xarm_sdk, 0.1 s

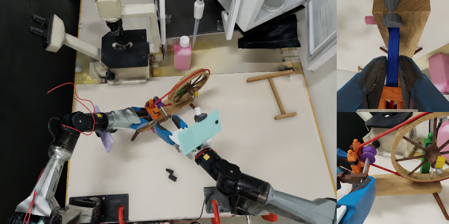R 267 -22 222, 75 51 -42, 46 -86 -22, 48. L 317 41 156, 24 -60 -77, 90 44 -6, 16. Camera 46 -24 984, 32 -1 -95, -7 -100 -1
right.set_servo_cartesian([267.4, -22.1, 221.9, -152.2, -61.8, 3.1])
right.set_gripper_position(296)
left.set_servo_cartesian([316.9, 40.7, 156.0, -175.3, 39.9, 119.1])
left.set_gripper_position(95)

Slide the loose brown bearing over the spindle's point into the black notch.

right.set_servo_cartesian([274.8, -17.3, 223.9, -152.2, -62.1, 3.3])
right.set_gripper_position(40)
left.set_servo_cartesian([316.7, 40.7, 156.1, -175.3, 39.8, 119.1])
left.set_gripper_position(0)
